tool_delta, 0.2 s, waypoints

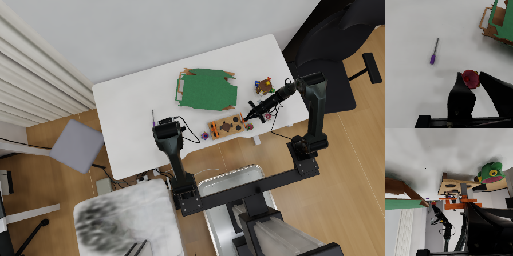R 312 1167 299, -70 58 -43, 52 -1 -86, 0. L -111 1167 253, -15 81 56, 95 -4 32, 39. Camera 1255, 0 98 21, 100 0 0

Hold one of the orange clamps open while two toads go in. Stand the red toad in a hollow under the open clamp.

R500500500 L500538484483496521494
